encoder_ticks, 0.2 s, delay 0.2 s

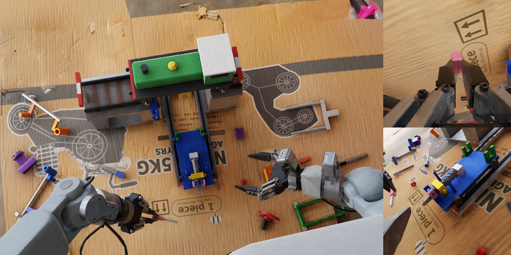R joints -83 59 13 76 25 6 -48, 276 -102 94, 40 82 -42, 72 -56 -41, 101. L joints 56 -40 25 -92 -159 4 -49, 214 136 58, -14 -46 -88, 90 -43 9, 10. Camera 110 65 1206, 26 -6 -96, -22 -98 0
1107,2725,2196,2918,2335,2114,1504,101,2682,1594,2335,996,242,2093,1487,10

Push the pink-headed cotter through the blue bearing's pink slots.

1107,2725,2196,2918,2335,2114,1504,101,2728,1534,2217,989,201,1965,1454,0
